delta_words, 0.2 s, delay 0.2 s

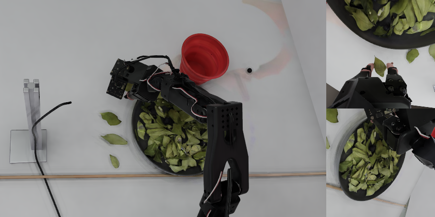R 127 687 368, -26 89 38, -38 27 -88, 25. Camera 753, 25 87 42, 96 -27 0

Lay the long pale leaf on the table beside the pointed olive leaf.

R left 32 down 40 away 7 tipaway 11 ccw 16 tipright 3 close 2
